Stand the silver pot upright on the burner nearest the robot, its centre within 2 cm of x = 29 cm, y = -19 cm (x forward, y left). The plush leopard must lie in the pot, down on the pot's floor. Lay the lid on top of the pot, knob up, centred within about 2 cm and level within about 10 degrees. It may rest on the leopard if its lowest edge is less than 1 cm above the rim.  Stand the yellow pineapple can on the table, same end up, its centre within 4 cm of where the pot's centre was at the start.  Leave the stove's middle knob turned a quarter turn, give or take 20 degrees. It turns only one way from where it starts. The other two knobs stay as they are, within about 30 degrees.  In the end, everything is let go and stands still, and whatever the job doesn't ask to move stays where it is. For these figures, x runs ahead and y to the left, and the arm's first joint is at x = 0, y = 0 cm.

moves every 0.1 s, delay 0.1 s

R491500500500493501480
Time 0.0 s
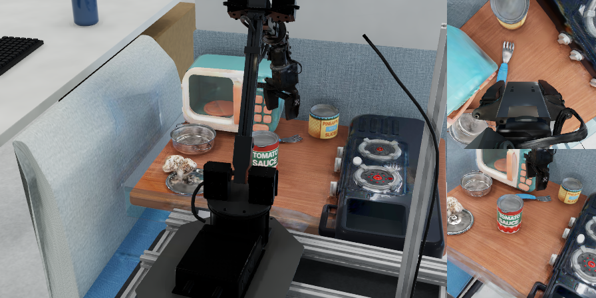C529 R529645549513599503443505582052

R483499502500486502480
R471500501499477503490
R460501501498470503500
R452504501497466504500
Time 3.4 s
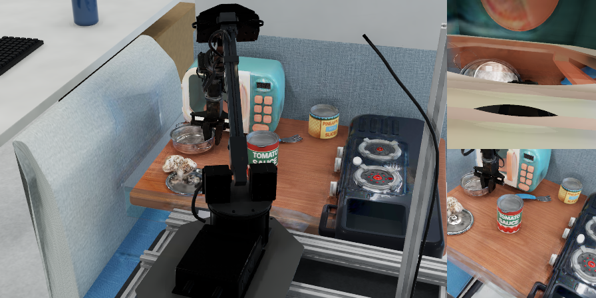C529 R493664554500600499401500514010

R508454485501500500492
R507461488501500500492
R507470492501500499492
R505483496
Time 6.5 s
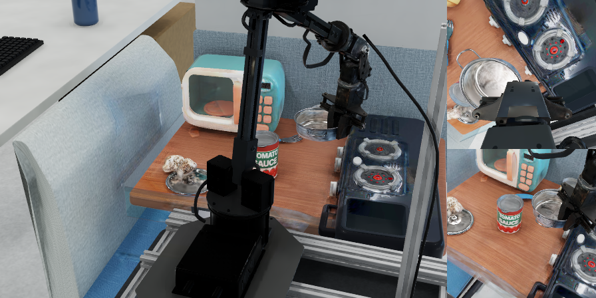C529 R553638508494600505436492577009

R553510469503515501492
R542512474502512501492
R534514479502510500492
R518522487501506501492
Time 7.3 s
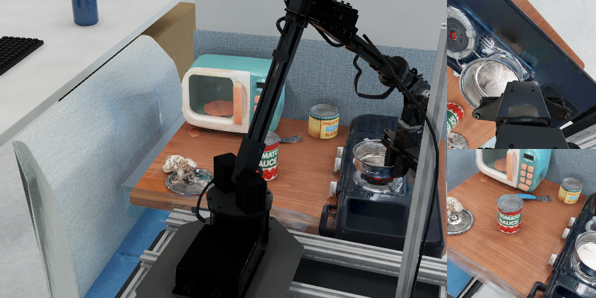C529 R575650495494599510454488588009

R499512501
R500508501501500500516
R500505501501500500516
R500503501500501500512
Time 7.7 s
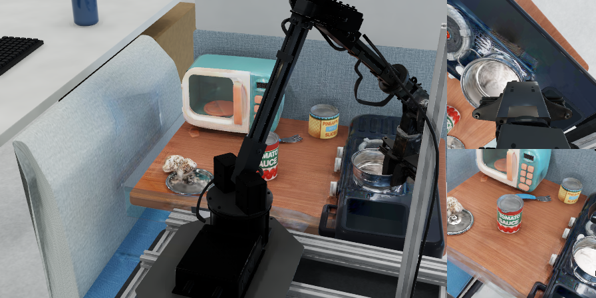C529 R575653495493599510453488588017

R500503502
R500503501
R500503501
R500502501
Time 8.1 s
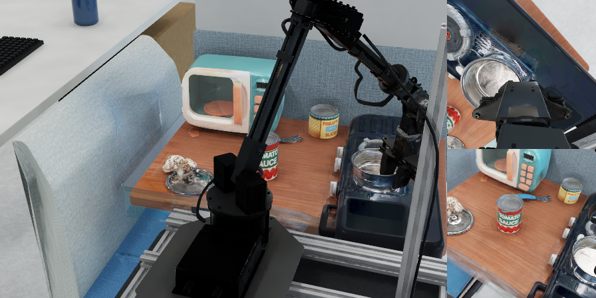C529 R575653495493599510453488588024

hold
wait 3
R501486501
R502472501500500499500
R495472502499496499528
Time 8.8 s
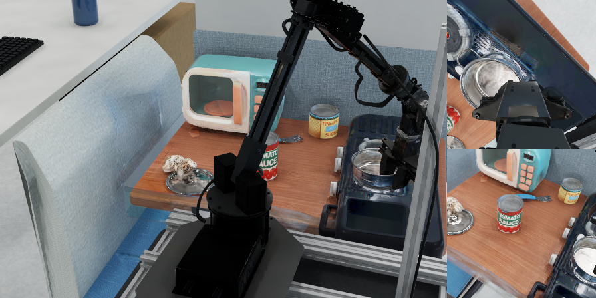C529 R574652495492599510454488588024

R489473505499492498528
R477482508498484497515
R467488515498477495500
R452491521497468495500
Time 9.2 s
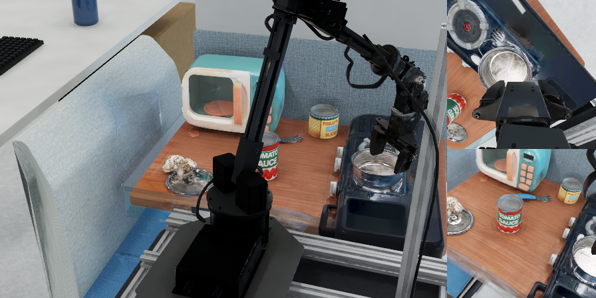C529 R570643497494599509444490582052

R442490524496461494500
R437491526497458494500
R434492527498456495500
R434495525499456497500
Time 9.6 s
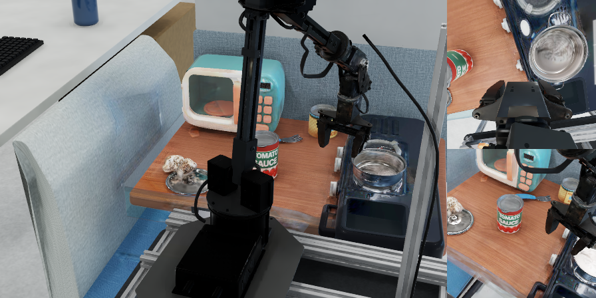C529 R545641505498600501408498539052

R434497524500456498500
R434499524500456499500
R434500524500456499500
R433501521499456499500
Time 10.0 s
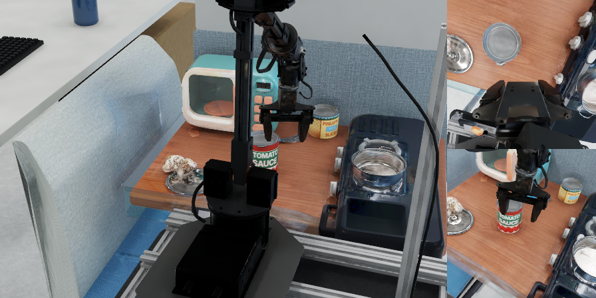C529 R524640513499600500401499489052

R433501519498456499500
R434505520499461500500
R435510521501465500500
R439517518500474499500
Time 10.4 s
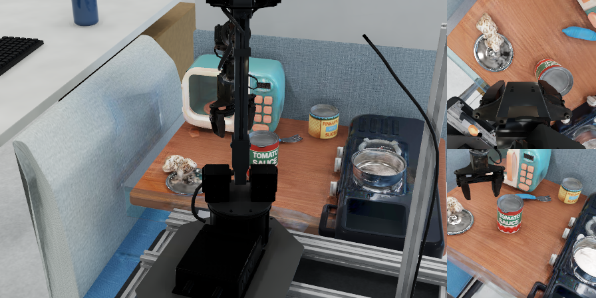C529 R501642521499600500420499440052

R443522516500481499500
R455526512500487499500
R465527509499491499500
R478522505499494499500
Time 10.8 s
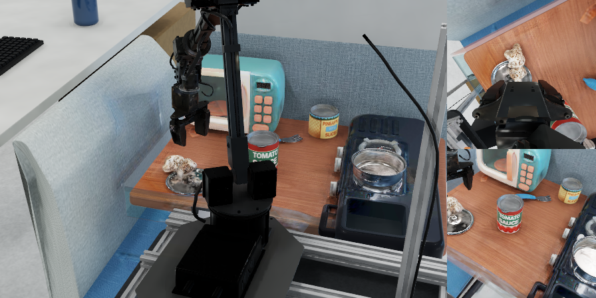C529 R482650527499600500436499423052

R486518502500497499500
R493509501
R497502501
R498499501
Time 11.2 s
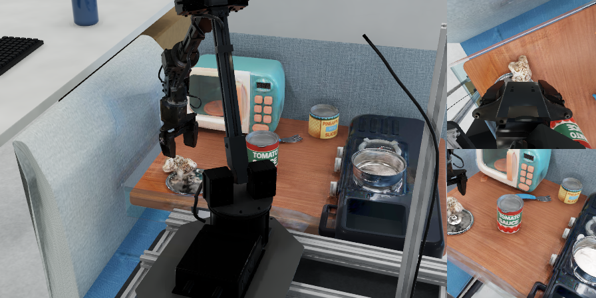C529 R477656528499600499439499421052

R498499501
R498499502
R498499501
R498499501
hold
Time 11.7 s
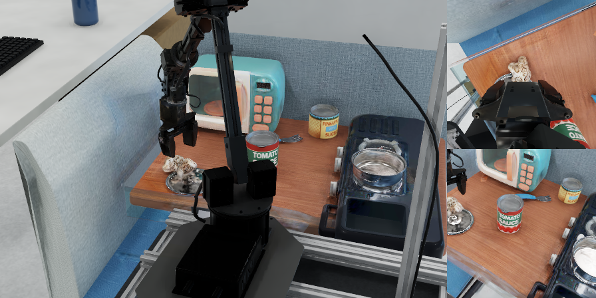C529 R477656529499600500439500421052

hold
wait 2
R500511497499500500500
R500521495
R500524494
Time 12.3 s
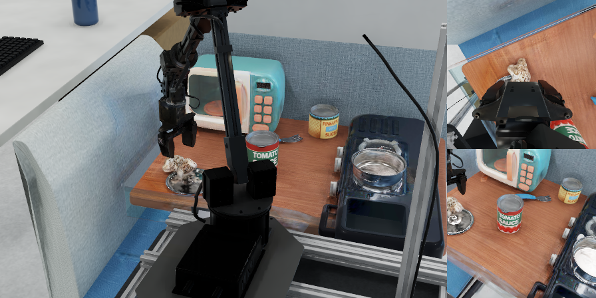C529 R477658529499600502439501421052

R501521494
R501513496497500499466
R501505497498500499466
R501501498499500500480
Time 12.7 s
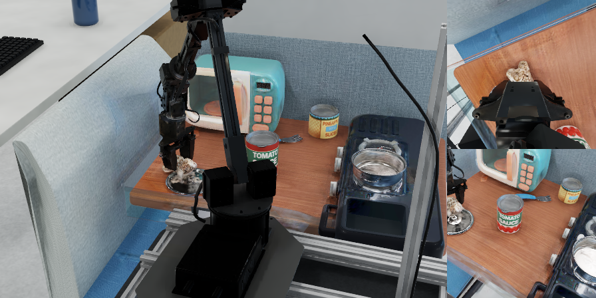C529 R477664529500600500439500421032

R501501497499500500492
R501501498499500500492
R501500499499500500492
R501486499
R501473500
R508465499
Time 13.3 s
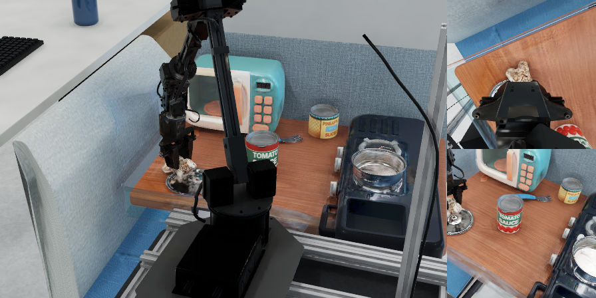C529 R477662528500600499439499421026

R514462499
R512470499
R512479499
R509490499
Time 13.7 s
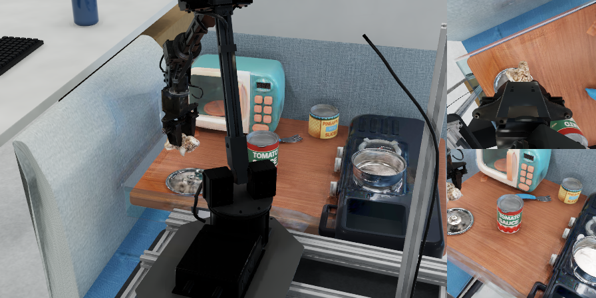C529 R479650528499600500440500420026

R505496499
R504499499
R504499499
R504499499
R504499499
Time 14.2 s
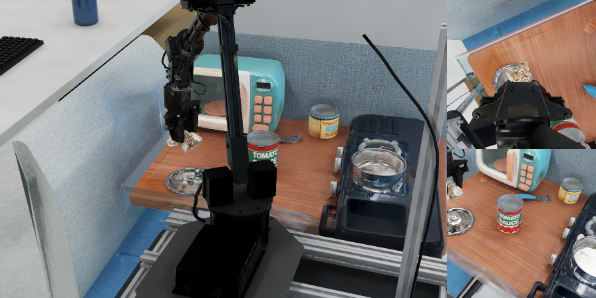C529 R480649528499600501439500421026

R503499499
hold
hold
hold
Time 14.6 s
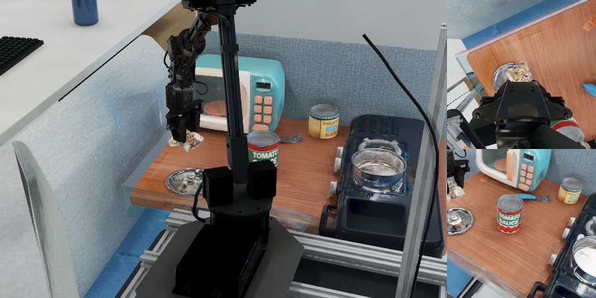C529 R481648527500600500439500421026

hold
R510493498
R519487495
R535478492
R546473489501502501490
R556477489502505502490
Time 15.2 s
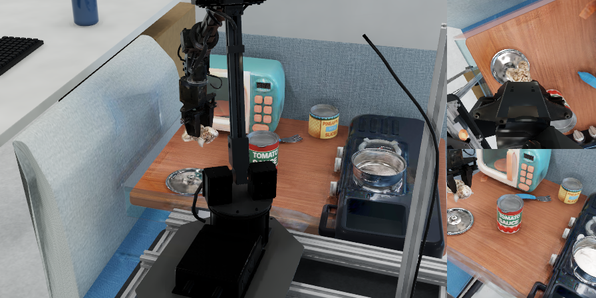C529 R490643524500600499442499419026

R562483489503506502490
R566491487503507502490
R567496487503508502490
R568500487502509502490
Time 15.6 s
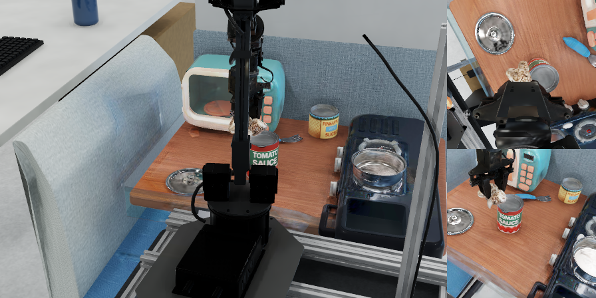C529 R513637519498600501441500420026

R568501486501509502490
R568501484501509502490
R567501483501509502490
R567502482501509502490
